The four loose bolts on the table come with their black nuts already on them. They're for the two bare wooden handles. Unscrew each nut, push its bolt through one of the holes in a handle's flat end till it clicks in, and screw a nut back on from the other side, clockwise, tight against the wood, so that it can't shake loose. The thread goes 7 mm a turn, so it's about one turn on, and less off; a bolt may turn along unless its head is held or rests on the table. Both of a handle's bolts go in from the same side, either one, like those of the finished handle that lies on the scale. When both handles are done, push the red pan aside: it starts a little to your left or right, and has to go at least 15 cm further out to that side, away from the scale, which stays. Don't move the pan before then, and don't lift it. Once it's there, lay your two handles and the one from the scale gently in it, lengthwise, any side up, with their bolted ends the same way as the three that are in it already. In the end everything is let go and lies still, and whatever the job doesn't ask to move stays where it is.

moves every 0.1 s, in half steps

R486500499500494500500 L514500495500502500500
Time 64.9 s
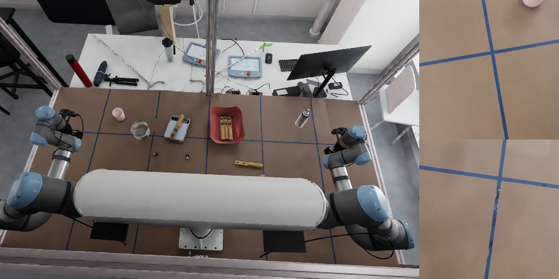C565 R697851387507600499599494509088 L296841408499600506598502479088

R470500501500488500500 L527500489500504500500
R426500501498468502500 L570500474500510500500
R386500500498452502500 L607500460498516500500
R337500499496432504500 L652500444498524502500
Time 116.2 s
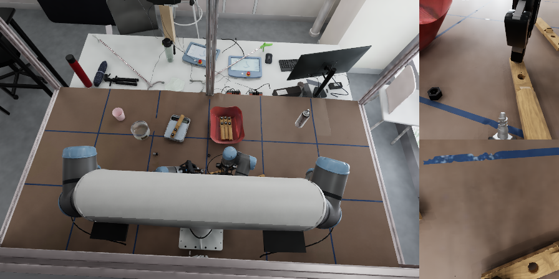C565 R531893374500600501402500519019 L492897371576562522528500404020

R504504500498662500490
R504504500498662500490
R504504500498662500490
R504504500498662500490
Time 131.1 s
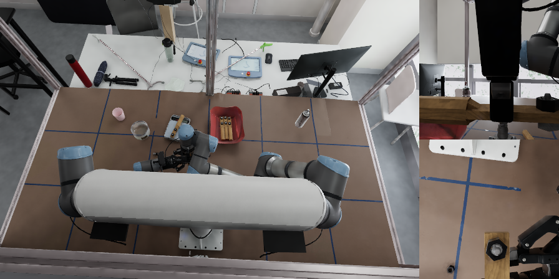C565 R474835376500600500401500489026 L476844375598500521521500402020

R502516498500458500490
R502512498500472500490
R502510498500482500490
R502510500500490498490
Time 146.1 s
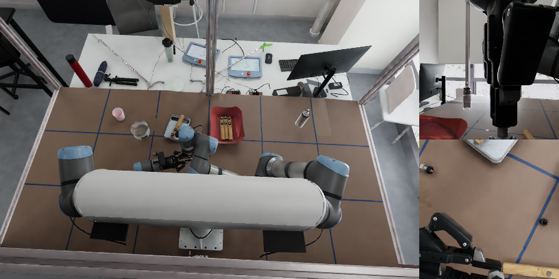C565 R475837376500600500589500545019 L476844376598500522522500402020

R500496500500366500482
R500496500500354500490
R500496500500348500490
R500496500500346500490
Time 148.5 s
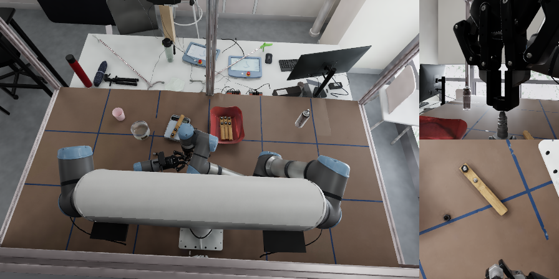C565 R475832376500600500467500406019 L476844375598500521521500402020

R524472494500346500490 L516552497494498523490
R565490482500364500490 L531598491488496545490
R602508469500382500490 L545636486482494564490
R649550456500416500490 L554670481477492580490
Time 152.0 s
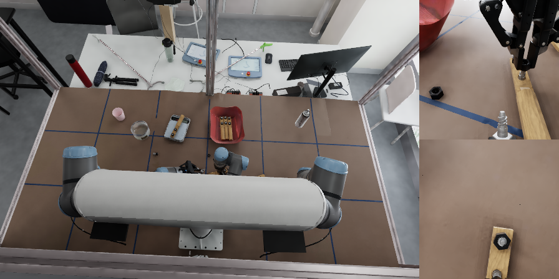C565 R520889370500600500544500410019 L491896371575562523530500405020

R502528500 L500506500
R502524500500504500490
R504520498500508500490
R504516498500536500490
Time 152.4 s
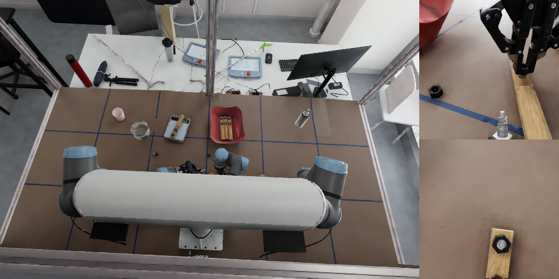C565 R520892370500600500542500409019 L491897371575562523530500405020

R506512497500562498490
R504508498500596498490
R504506498500622498490
R504504498500642498490
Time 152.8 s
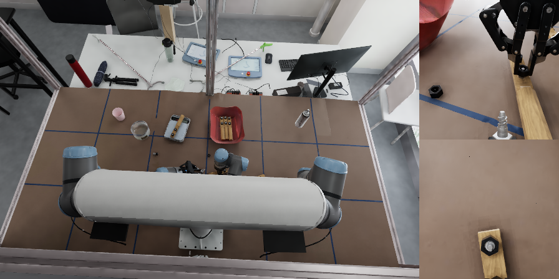C565 R520893370500600500508500400019 L491897371575562523530500405020

R504504498500652500490
R504504498500658500490
R504504498500660500490
R504504498500662500490
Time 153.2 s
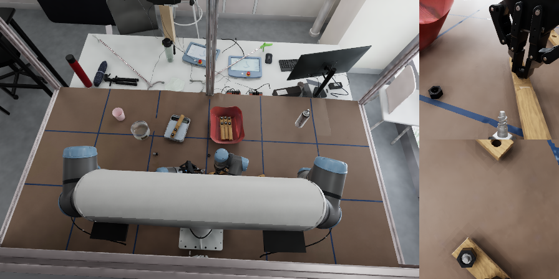C565 R520893370500600500446500416019 L492896371575562523530500405020

R504504498498662500490
R504504498498662500490
R504504498498662500490
R504504498498662500490
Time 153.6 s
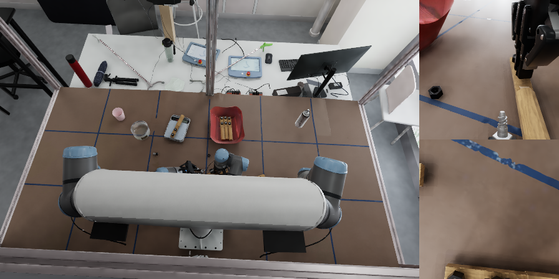C565 R520893370499600500405500469019 L492896371575562523530500405020

R504504500498662498490
R504504500498662498490
R504504500498662498490
R504504500500662498490
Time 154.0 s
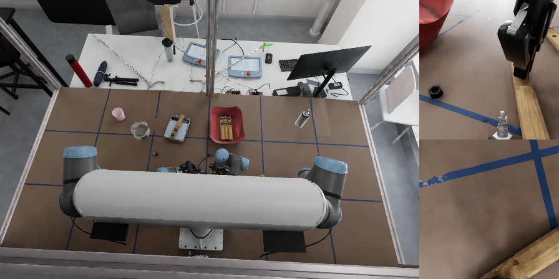C565 R520893370500600500407500536019 L491896371575562523530500405020

R504504500500662500490
R504504500500662500490
R504504500500662500490
R504504498500662500490
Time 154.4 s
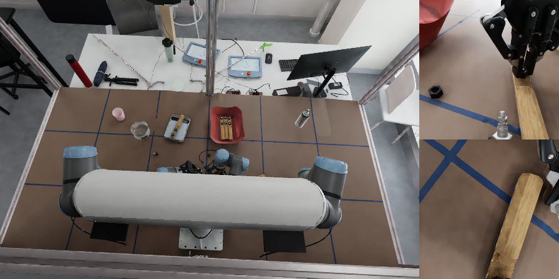C565 R520893370500600500450500587019 L491896371575562523530500405020

R504504498500662500490
R504504498500662500490
R504504498498662500490
R504502498498662500490
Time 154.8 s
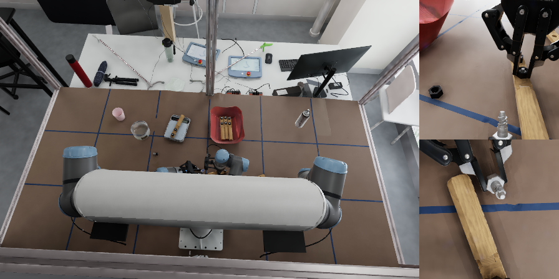C565 R520894370500600500516500599019 L491897371575562523530500405020

R504502498498662500490
R504502500498662498490
R502502500500662498490
R502502500500662498490
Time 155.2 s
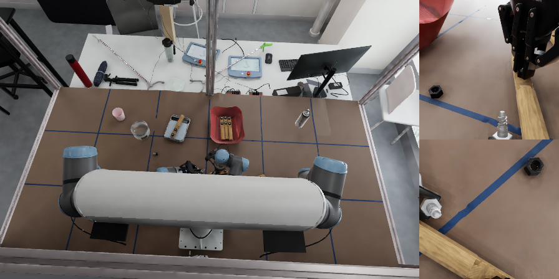C565 R520894370500600500575500566019 L491897371575562523530500405020

R502502500500662498490
R502502500500662500490
R500502500500662500490
R500502500500662500490
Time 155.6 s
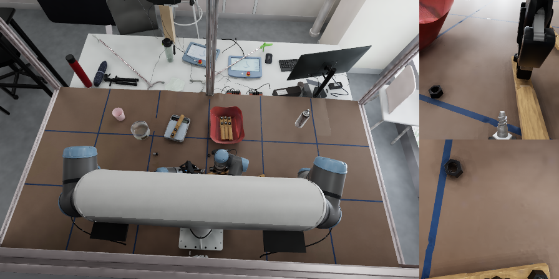C565 R520894370500600500600500504019 L491897371575562523530500405020

R500502500500662500490
R502502500500662500490
R502502500500662500490
R502502500500658500490
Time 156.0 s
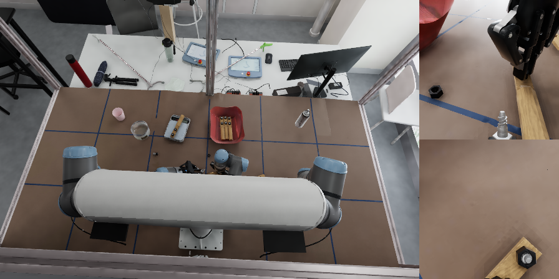C565 R520894370500600500580500440019 L491897371575562523530500405020

R502502500500654500490
R502502500500626500490
R502500500500600500490
R502500500500566500490
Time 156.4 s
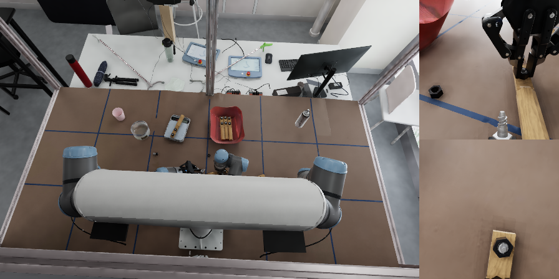C565 R520894370500600500536500407019 L491897371575562523530500405020

R502500500500540500490
R502500500500522500490
R502500500498510500490
hold
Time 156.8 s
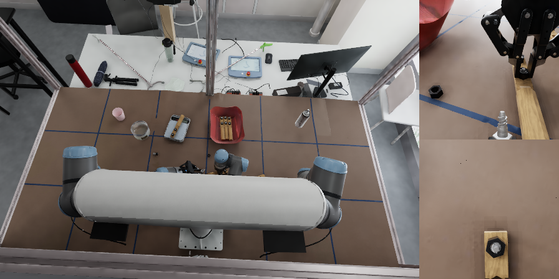C565 R520894370500600500524500403019 L491897371575562523530500405020

hold
hold
hold
hold
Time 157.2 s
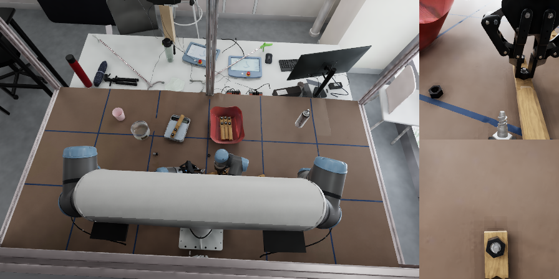C565 R520894370500600499524500403019 L491897371575562523530500405020

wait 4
R500500500502514498490
R500500500502526498490
R500500500502562498490
R500500500500592500490
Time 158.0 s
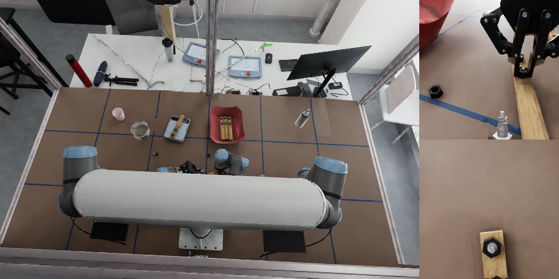C565 R521894370500600500512500401019 L491897371575562523530500405020

R498500498500620500490
R498500498500640500490
R498500498500650500490
R498500498500656500490
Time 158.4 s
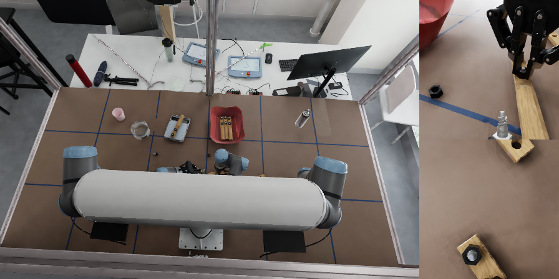C565 R521894370500600500459500409019 L491897371575562523530500405020

R500500500500642500490
R500500500500626500490
R500500500500590500490
R500500500500560500490
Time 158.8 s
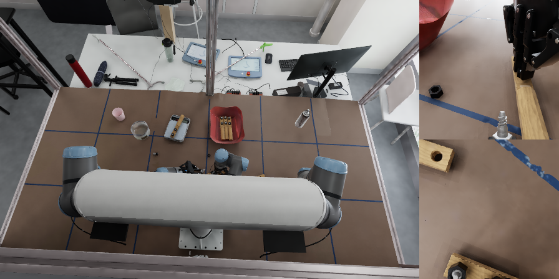C565 R521894370500600500418500443019 L491897371575562523530500405020

R500500500500534500514
R500500500500516500513
R500496500500508500513 L499496506
R500492500500504500513 L497494512
